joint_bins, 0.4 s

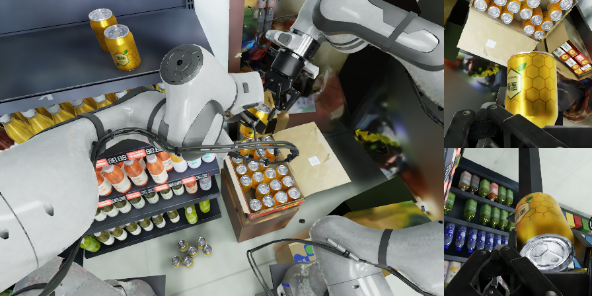R joints -82 49 103 -110 -6 86 -101, 424 -151 -97, -45 50 -74, -74 -67 0, 64. L joints -32 -23 -11 -140 -13 149 13, 400 -105 -98, 37 -40 -84, 74 68 1, 89. Camera -21 -4 410, 55 -5 -84, -8 -100 0

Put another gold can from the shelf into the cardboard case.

133 125 97 115 112 171 141 67 132 87 136 107 131 120 125 255
